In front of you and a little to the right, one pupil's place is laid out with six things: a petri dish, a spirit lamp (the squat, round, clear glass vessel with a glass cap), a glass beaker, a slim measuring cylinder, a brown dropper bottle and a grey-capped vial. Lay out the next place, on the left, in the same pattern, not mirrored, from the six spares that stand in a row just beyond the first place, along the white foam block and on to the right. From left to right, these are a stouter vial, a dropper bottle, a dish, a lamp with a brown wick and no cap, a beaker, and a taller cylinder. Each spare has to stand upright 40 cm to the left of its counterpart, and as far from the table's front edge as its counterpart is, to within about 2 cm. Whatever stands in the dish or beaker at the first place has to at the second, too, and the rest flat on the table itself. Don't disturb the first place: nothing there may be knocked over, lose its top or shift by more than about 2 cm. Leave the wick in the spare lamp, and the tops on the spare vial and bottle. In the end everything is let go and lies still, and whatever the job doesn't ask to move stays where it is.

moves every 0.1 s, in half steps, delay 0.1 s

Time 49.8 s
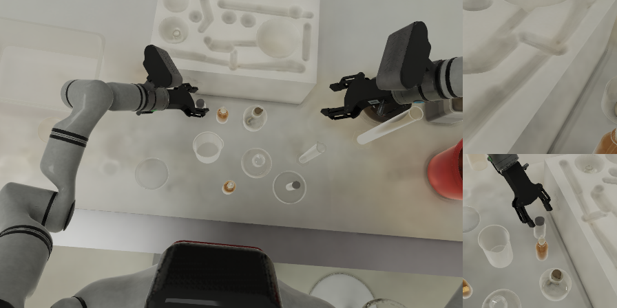C578 R560643310454587519537500593053e606590247 L490692328557576530546500411061e429630252

L502520498
L502518498
L502516498
L502516498e490496501
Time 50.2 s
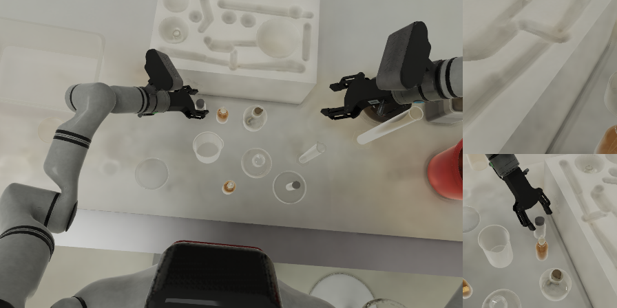C578 R560643310454587519537500593053e606590247 L490696328557576530546500411061e429631252

L502514498e488494502
L494510503
L494510503
L498510500
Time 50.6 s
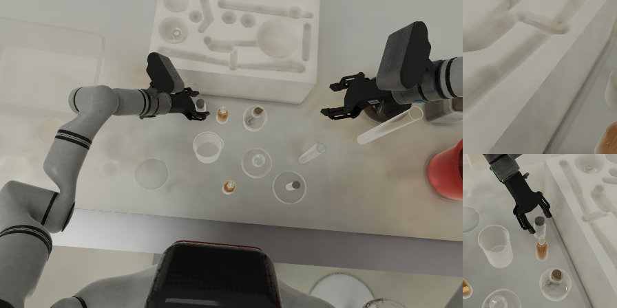C578 R560643310454587519537500593053e606590247 L491699328557576530546500411061e428630252

L500510500
L502508500
L502508500
L502508500
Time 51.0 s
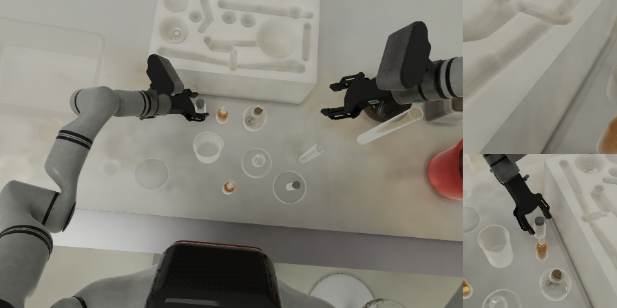C578 R560643310454587519537500593053e606590247 L490701328557577530546500411061e429630252

L502508500e490494503
L502508500e488494504
L495508505
L496508502
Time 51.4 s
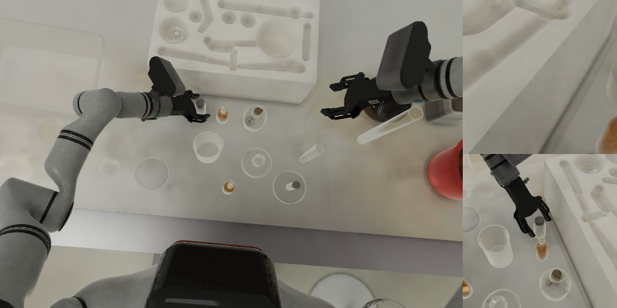C578 R560643310454587519537500593053e606590247 L491703327557576529546500411061e428630253

L500508500
L502508500
L502504500
hold
